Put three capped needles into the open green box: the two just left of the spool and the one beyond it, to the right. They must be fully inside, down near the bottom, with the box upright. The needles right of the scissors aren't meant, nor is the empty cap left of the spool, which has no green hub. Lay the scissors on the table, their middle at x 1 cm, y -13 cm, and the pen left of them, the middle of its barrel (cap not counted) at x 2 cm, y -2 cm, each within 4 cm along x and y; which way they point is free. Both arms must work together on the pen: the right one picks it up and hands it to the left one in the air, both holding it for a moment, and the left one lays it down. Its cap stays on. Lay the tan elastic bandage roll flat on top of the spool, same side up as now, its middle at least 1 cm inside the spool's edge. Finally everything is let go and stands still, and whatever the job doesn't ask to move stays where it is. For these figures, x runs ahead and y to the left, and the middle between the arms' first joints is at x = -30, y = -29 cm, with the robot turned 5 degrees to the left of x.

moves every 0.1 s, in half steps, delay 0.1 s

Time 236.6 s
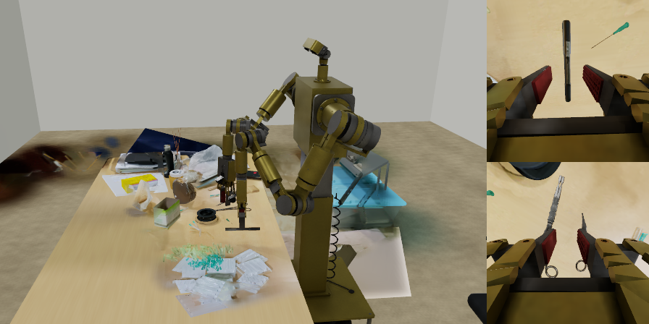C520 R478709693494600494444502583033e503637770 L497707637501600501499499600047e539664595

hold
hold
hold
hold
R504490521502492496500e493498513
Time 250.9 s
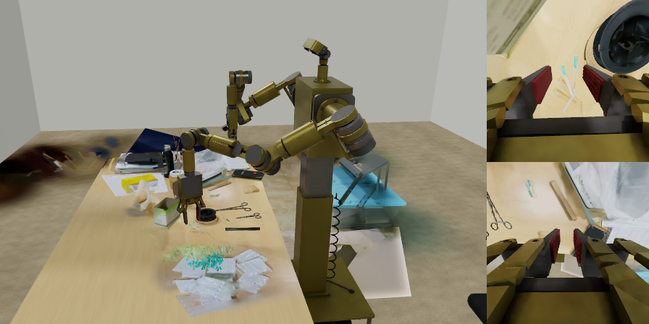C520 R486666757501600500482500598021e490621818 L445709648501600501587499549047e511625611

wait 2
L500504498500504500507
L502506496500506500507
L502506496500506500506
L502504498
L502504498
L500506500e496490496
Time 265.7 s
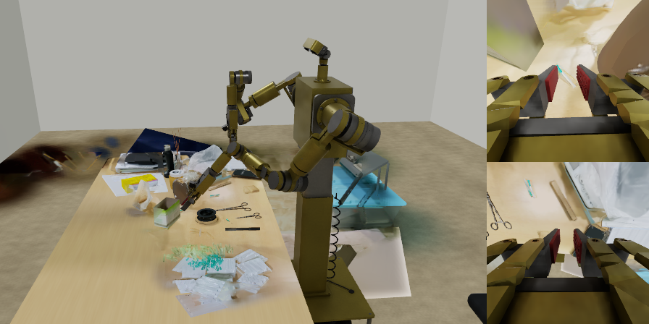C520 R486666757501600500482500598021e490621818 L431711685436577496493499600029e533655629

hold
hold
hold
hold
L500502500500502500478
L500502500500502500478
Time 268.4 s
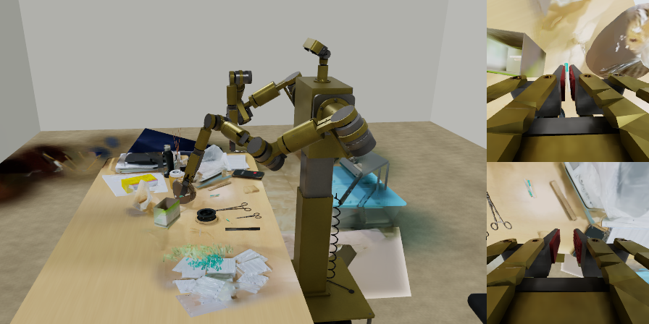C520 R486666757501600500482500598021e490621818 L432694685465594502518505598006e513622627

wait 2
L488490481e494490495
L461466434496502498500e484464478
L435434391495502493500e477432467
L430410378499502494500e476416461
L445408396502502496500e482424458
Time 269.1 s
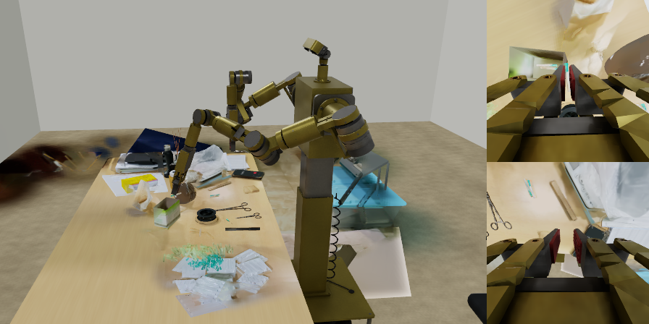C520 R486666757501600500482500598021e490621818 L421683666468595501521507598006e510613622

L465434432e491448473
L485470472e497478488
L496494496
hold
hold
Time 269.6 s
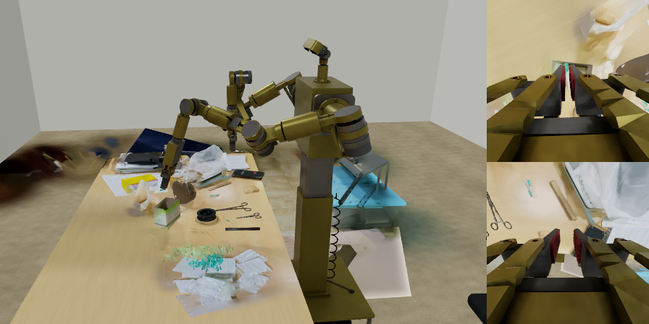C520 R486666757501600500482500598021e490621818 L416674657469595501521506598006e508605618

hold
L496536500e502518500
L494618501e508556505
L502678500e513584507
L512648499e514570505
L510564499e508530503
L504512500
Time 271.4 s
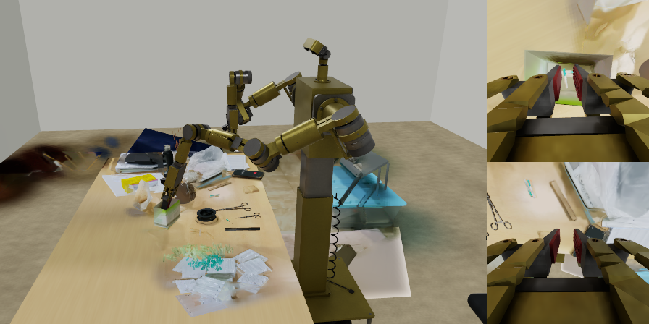C520 R486666757501600500482500598021e490621818 L416698658466594507528503596017e510620613

L499502492
hold
hold
hold
L505488509e500500498
L517458532504504500500e498496496
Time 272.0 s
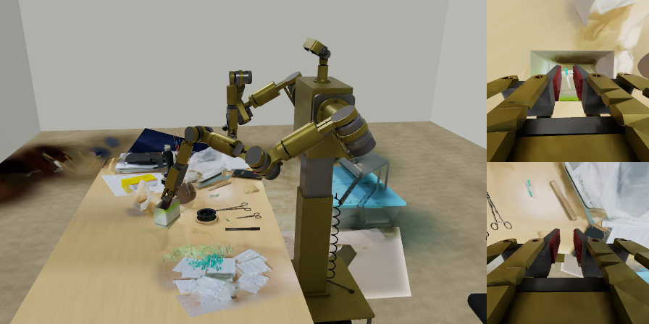C520 R486666757501600500482500598021e490621818 L416698657464593510531502595017e511624606

L532420556508506503500e497492494
L549394568508508505500e497488494
L563384569505510507500e494484495
L570388558505510507500e494484497
L570398544503510506500e496484498
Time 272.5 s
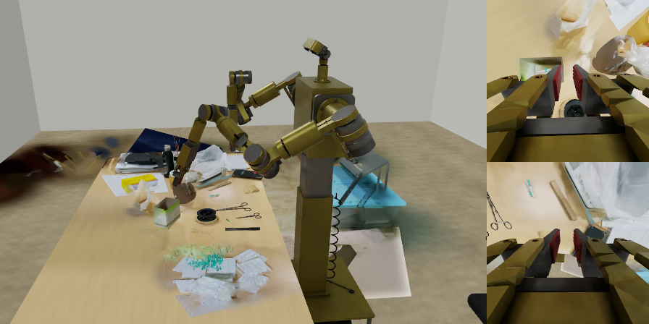C520 R486666757501600500482500598021e490621818 L431671674462591518538497592017e510622606

L559420530501508506500e496486498
L539452516500506504500e498492498
L514482505e500498500
hold
hold
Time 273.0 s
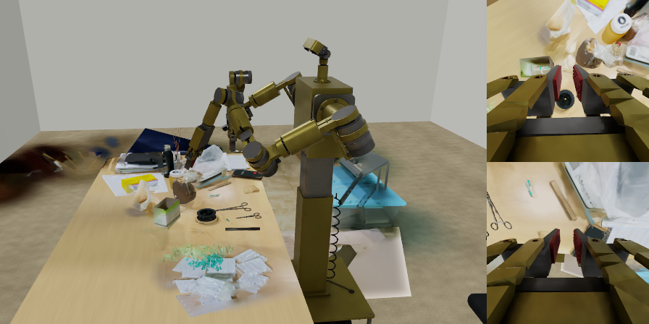C520 R486666757501600500482500598021e490621818 L440659678460589520542498591017e509620605

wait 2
L504510504500502500500e502510500
L514534520500510500500e508530503
L530566539500522500500e517556510
L550594560500530500500e529580515
L570612578502536500500e542596521
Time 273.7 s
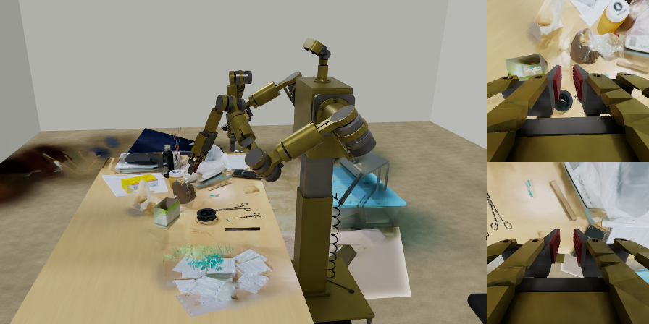C520 R486666757501600500482500598021e490621818 L444669683462589524552499585017e513628607

L591618592504542500500e556606526
L610616602506546501500e571612530
L627606610512546503500e585614531
L639586611515544506500e598606528
L642564607517540506500e605594531
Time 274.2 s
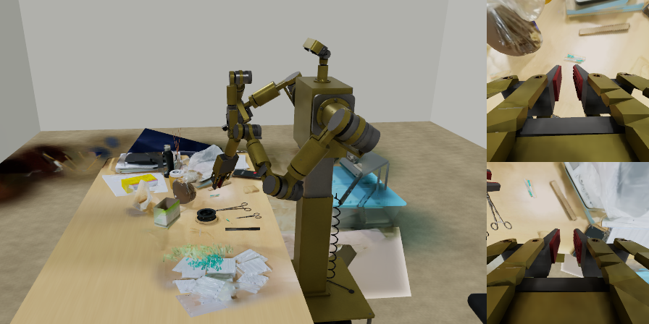C520 R486666757501600500482500598021e490621818 L471697710473586544583498556017e530656614

L644546604519536506500e609582534
L633524594521532506500e607566531
L616508579519526506500e600550529
L592496562517518506500e584536525
L568492545514512503500e562524519
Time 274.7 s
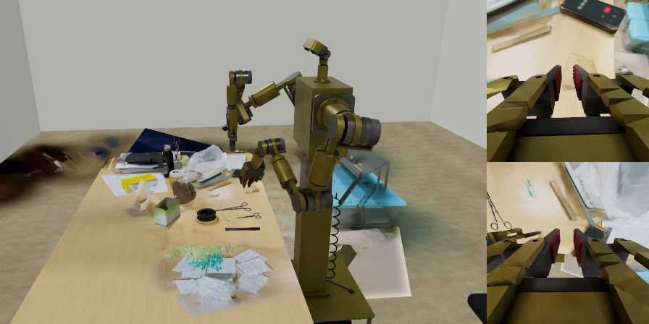C520 R486666757501600500482500598021e490621818 L504704735482574565596498528017e556674621

L540494524508508503500e537512512
L515498510e514504505
hold
hold
hold
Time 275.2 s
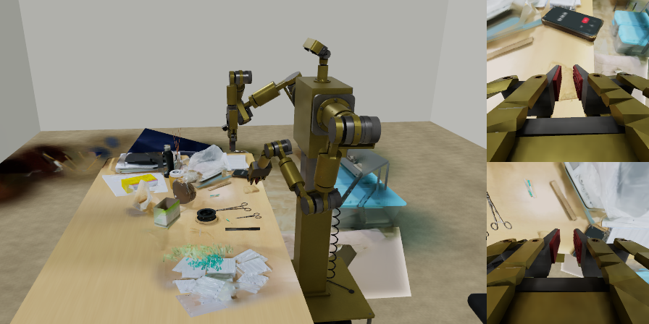C520 R486666757501600500482500598021e490621818 L511703739484570570597498524017e564677623

hold
L500504500500500500540
L500510500500500500540
L500512500500500500530
L500510500498500500511e519504512
L500510500e521504514
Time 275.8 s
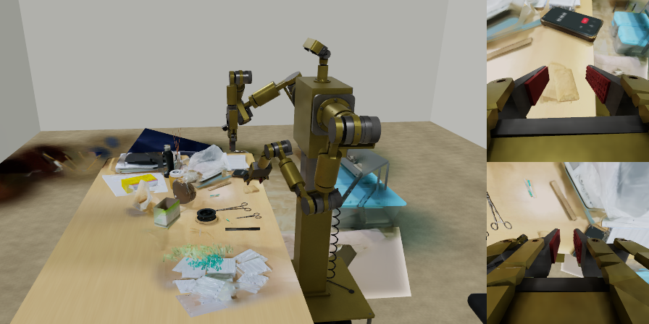C520 R486666757501600500482500598021e490621818 L512704740485570570597498523056e565677623

L502508502
L500508500
L500506500
L500506500
L500506500
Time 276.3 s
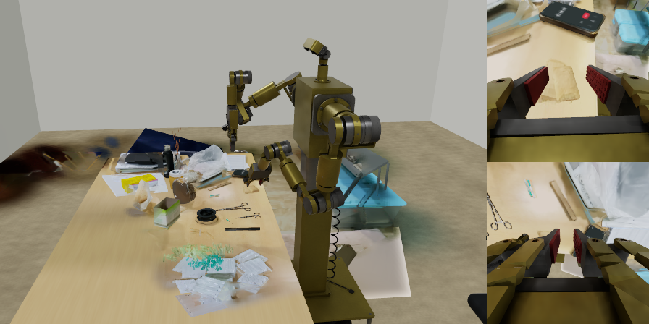C520 R486666757501600500482500598021e490621818 L512706740485570570597498523056e567678625

L500504500e515504506
L500504500e515502508
L500504500
L500506500
L500506500
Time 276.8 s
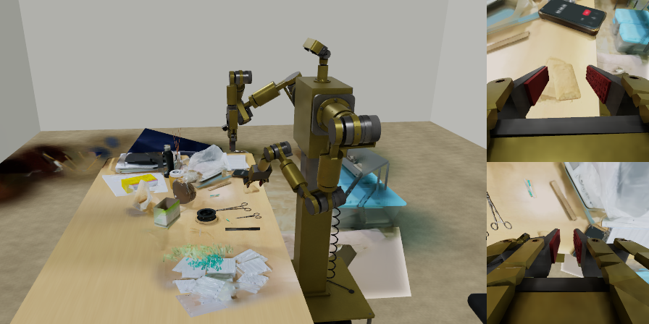C520 R486666757501600500482500598021e490621818 L512707740485570570597498523056e569678625

L500504498
L500504500
L500506500
L500506500
L500506500
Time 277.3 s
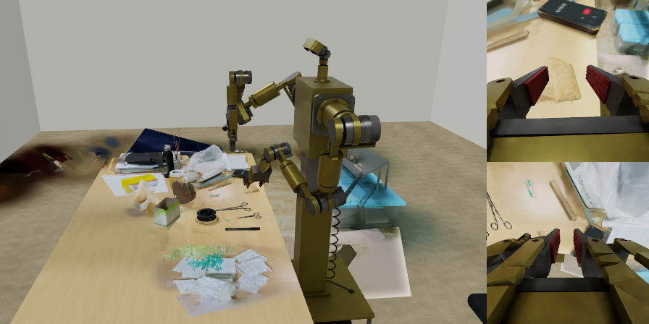C520 R486666757501600500482500598021e490621818 L512708740484570570597498523056e569678625

hold
hold
Le510502505
Le510502505
hold
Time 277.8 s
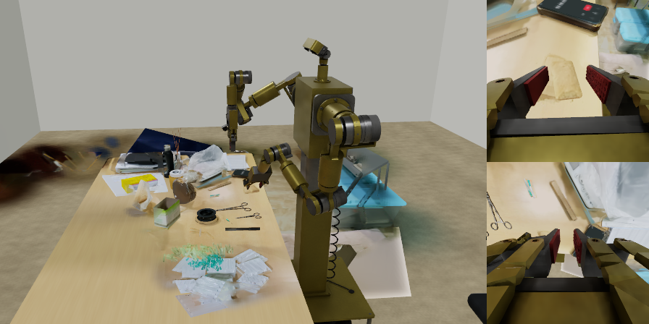C520 R486666757501600500482500598021e490621818 L512709740484570569597499523056e570679625

hold
hold
L500502500500500500471
L500502500500500500471
L500502500500500500479
hold
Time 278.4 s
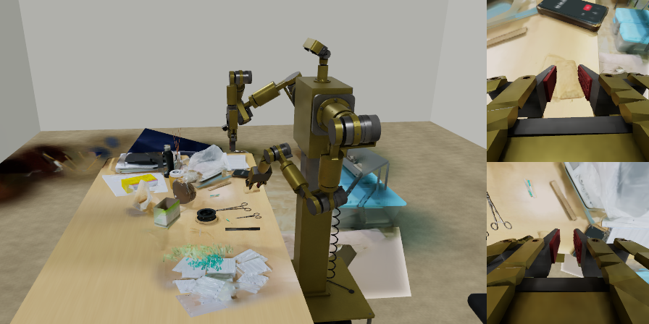C520 R486666757501600500482500598021e490621818 L512710740485570569597498523032e570678626

hold
hold
L498490498500500500506
L498476496
L495474493
L491476491
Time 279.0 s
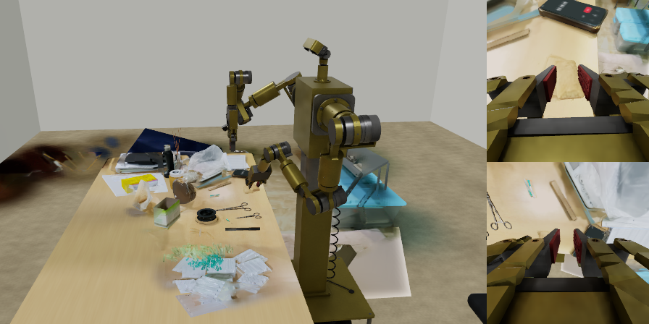C520 R486666757501600500482500598021e490621818 L511707739484571569597498523032e570678626

L489478489
L489478487
L493488491
L496496498
hold
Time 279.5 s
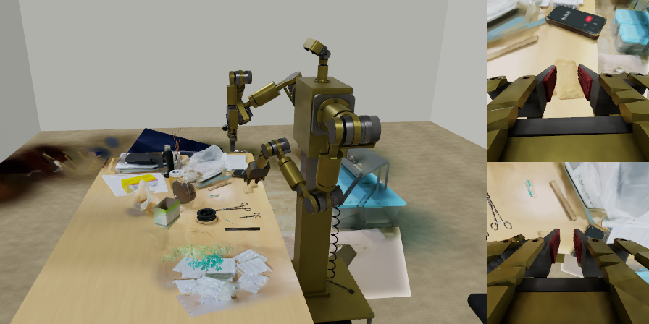C520 R486666757501600500482500598021e490621818 L509703737484570569597499523032e567678626

hold
L470500481500488500500e506502497
L394500420500460498500e511506489
L320500338500430498500e518510480
L291502267500410500500e523510476
L315504227498406500500e527510477
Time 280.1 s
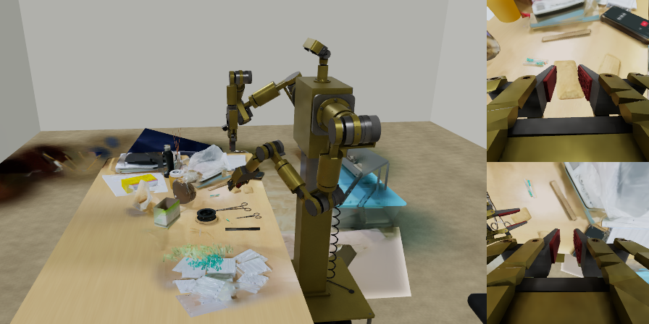C520 R486666757501600500482500598021e490621818 L481702712460570559581497558032e570679624

L370502243498418500500e522508482
L433500332498450502500e513504487
L479502435500482500500e507502495
L497500488
hold
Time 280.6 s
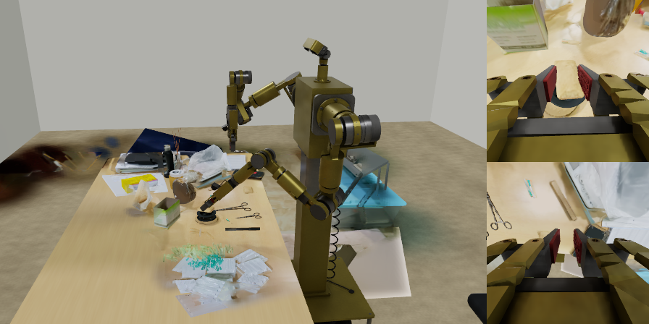C520 R486666757501600500482500598021e490621818 L457702668437571532543498590032e574680619

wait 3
L500502500
L500504500
L500506500e485504454
L500506500e478504439
L500504496
L500504498
L500506500e487498467
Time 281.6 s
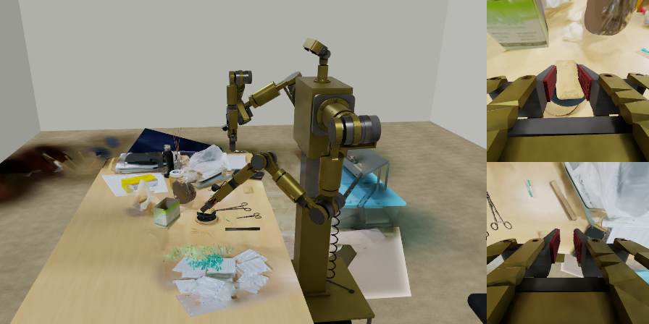C520 R486666757501600500482500598021e490621818 L457703667437571532543498590032e571681612

L500506500e482498458
L500506496
hold
L500504500
L500504500e490498477
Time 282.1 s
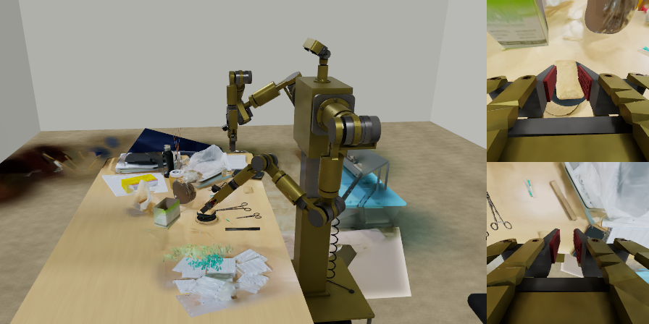C520 R486666757501600500482500598021e490621818 L457705667437571532543498590032e570681606

Le488498477
hold
hold
hold
L500500500498500500523
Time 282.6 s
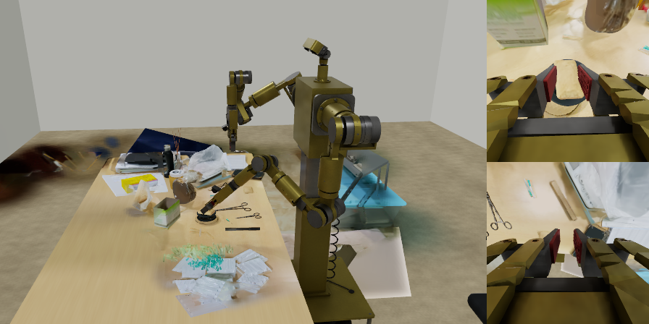C520 R486666757501600500482500598021e490621818 L457705667437571532543498590031e569680604

L500500500498500500523
L500488502500500500518
L500478500500500500505
L498474500e481494490
L500474500e479494490
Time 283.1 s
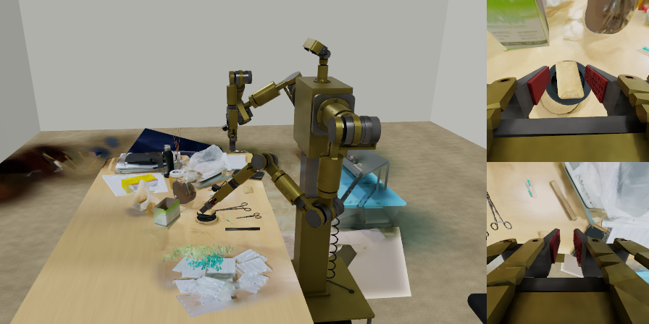C520 R486666757501600500482500598021e490621818 L457702667437571531543498590053e566680604

L498474500
L498474500
L500474500
L500474502
L498474502
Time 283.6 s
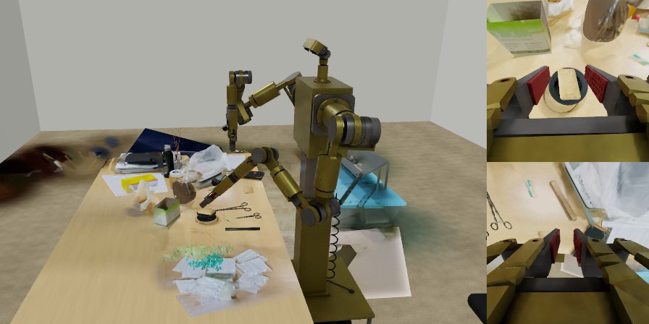C520 R486666757501600500482500598021e490621818 L457696667437571531543499590053e562678604

L498472500
L500474500e481492494
L500474500e479492494
L498484500
L498494500
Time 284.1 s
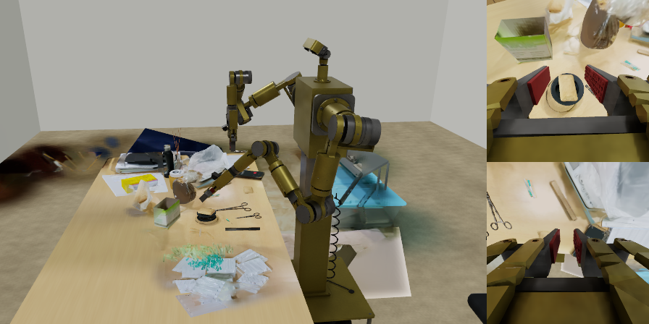C520 R486666757501600500482500598021e490621818 L457690667437571531543499590053e558677604

hold
hold
hold
hold
hold
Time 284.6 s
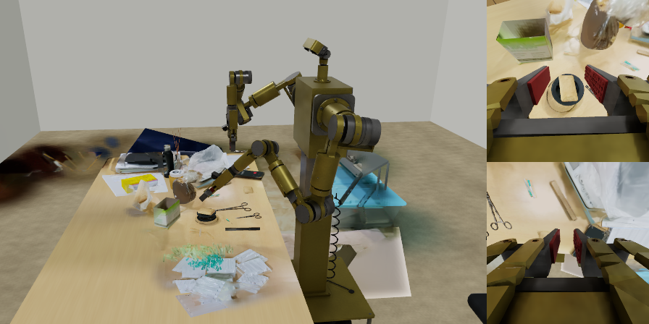C520 R486666757501600500482500598021e490621818 L457690667437571531543499590053e558676604

hold
hold
hold
hold
hold
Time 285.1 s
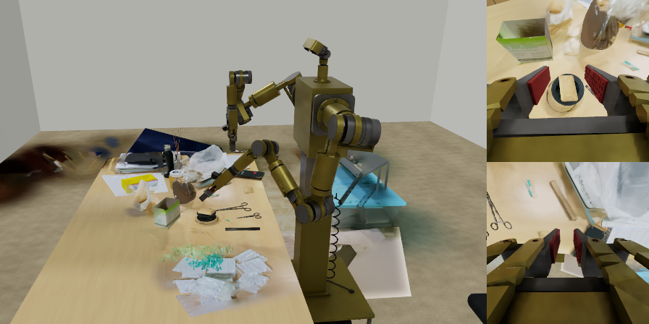C520 R486666757501600500482500598022e490621818 L457690667437571531543499590053e558676604

hold
hold
hold
hold
hold
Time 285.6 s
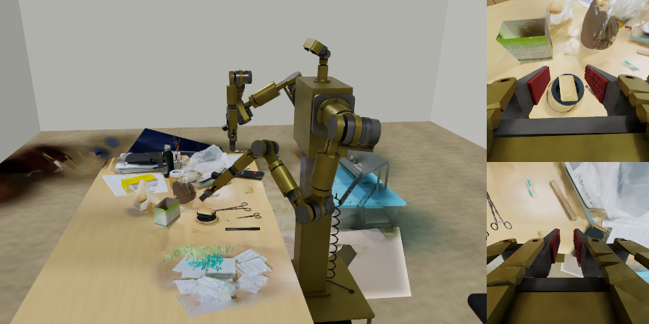C520 R486666757501600500482500598021e490621818 L457690667437571531543499590053e558676604

done
